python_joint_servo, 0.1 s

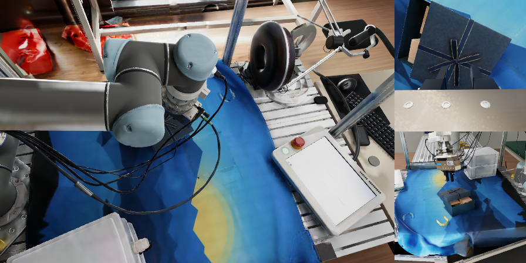R joints -8 -79 88 -91 -75 -52, 540 123 151, -9 28 -96, 67 -69 -27, 29. Camera 478 -272 815, 17 43 -89, 97 -24 7
arm.servo_j([-0.139, -1.382, 1.533, -1.592, -1.302, -0.905])
arm.gripper.move(0.029)

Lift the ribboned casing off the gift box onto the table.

arm.servo_j([-0.116, -1.359, 1.589, -1.654, -1.280, -0.972])
arm.gripper.move(0.028)
